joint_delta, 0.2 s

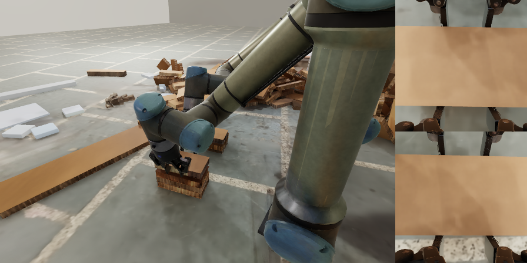R joints 117 -65 106 -136 -71 104, 423 210 113, -9 32 -94, 97 26 0, 50. L joints 93 -87 137 -145 -109 -103, 390 326 115, 9 -32 -94, -96 -26 0, 51. Camera 4 728 604, 50 -70 -51, -81 -58 0

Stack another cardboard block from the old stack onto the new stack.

R502509507483504500501 L500516508476494500499
